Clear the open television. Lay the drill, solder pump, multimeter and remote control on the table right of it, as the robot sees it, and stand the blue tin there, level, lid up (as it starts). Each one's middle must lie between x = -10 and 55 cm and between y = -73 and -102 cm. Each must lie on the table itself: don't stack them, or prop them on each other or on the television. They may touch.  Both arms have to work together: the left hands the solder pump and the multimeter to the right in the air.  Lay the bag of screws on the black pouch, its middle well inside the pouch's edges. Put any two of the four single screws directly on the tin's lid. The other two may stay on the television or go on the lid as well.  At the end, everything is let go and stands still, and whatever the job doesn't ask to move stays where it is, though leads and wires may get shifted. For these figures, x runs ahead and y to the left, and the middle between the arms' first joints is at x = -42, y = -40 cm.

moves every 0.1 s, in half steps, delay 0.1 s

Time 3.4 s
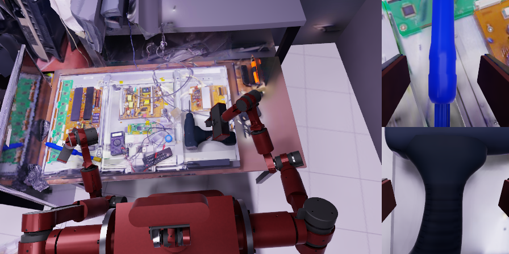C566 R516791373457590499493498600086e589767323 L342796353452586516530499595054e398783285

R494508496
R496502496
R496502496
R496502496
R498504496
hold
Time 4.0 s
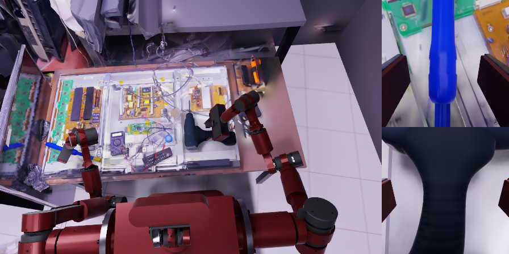C566 R516794372458591497492499600086e588767323 L342796353452586516530499595054e398783284

hold
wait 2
R496512502500504500500 L500516500
R494524504500510500500 L498532498
R496534500500506500500 L498536496
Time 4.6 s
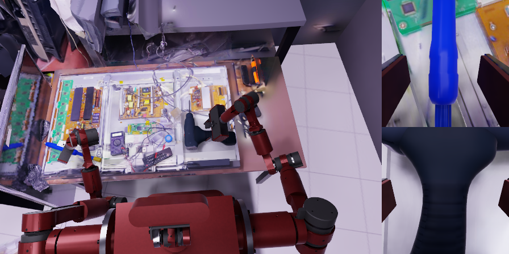C566 R515795373458591498494499600086e588768322 L342798352452586516530500595054e398783283

R500538498 L500536498
R500536500 L500532498
R500532500 L500526498
R500526500 L500514500
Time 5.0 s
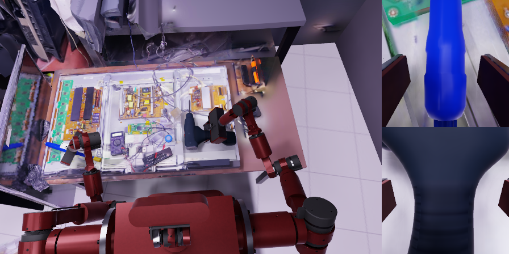C566 R514802373457590499495499600086e588771318 L342805352452586516530500595054e398785279

R500522498 L500504500
R502512498498502500460 L500500500500500500460
R502504500498502498460 L500500500500500500460
R500502502500500498460 L500500500502500500469
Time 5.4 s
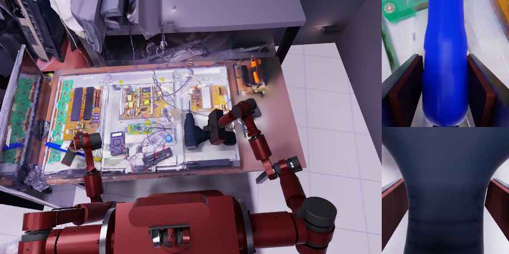C566 R514805372457590498495500600063e588772317 L342806352452586515530500595029e398785278

R500502500500500500460 L500500500502500500473
R500500500500500500460 L500500500500500500473
R500500500500500500460 L500500500500500500473
hold
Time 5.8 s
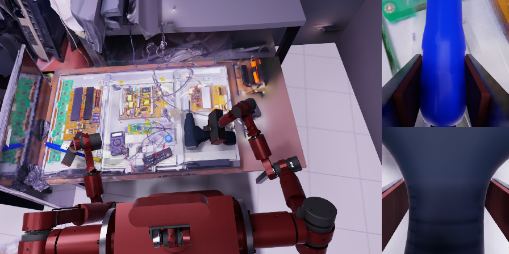C566 R514805372458591498495500600062e588772317 L342806352452586516530499595027e399785279

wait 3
R502478500 L500478500
R502454500 L500456500
R526434496500518500490 L512422499500506500490
R554420495502538500490 L526390504500512500490
R579454491502552500490 L572416506502532500490
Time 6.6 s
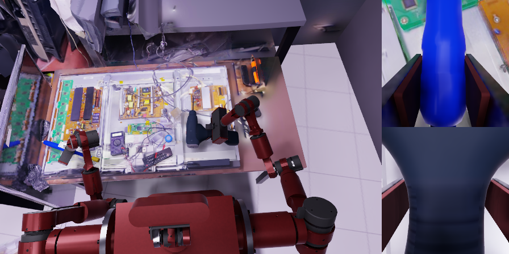C566 R519796371459591502506501600062e590771317 L344795351453586517534500594027e399784282

R595492488502560500490 L612450507502550498490
R601508484500562500490 L630480502500556498490
R601510484500564500490 L634492504502558500490
R601508484502564500490 L636498502502560500490
